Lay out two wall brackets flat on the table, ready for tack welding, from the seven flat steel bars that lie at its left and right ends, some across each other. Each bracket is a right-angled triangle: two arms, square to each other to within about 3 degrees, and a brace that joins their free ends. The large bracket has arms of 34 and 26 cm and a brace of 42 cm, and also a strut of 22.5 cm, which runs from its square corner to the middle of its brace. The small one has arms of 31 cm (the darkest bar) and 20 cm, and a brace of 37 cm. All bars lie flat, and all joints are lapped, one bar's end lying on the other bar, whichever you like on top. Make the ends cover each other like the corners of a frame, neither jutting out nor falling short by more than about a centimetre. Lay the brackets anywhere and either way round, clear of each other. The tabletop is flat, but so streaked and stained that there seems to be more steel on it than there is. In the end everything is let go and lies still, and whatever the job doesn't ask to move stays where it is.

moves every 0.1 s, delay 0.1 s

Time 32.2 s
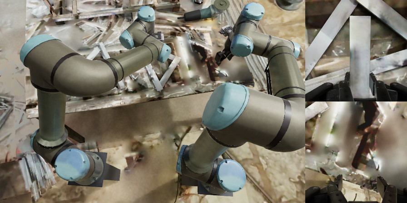C567 R592712396500600500589500545064 L498739423500600501509501400036

L552512509
L538513506
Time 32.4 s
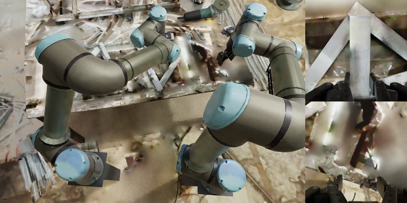C567 R592712396500600500589500545064 L510741424500600501509501400036

L516509502
L508504501
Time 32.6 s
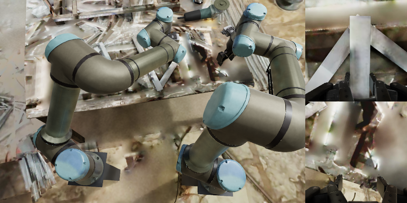C567 R592712396500600500589500545064 L514744425500600500509500400036

hold
hold
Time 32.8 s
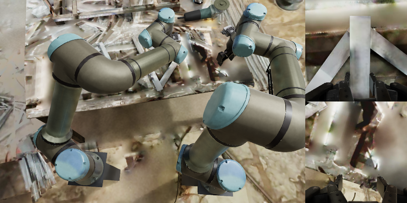C567 R592712396500600500589500545064 L514743425500600500509500400036

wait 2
L500508500
L501517500
L500519500
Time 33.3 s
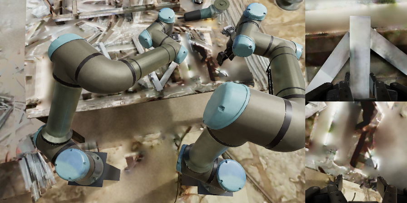C567 R592712396500600500589500545064 L514745425500600501509501400036

L500515500
L499507499
